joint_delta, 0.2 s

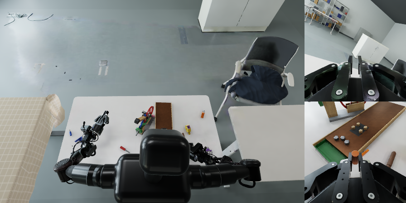R joints 19 -59 5 104 -127 -23 -10, 269 -193 73, 60 59 -53, 68 -73 -5, 15. L joints -14 43 -38 -70 77 31 -30, 469 334 171, 95 -31 0, -27 -83 50, 13. Camera -134 13 1267, 54 -1 -84, 1 -100 2

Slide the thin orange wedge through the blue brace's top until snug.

R572484538620610634462485 L500500500500500500500501
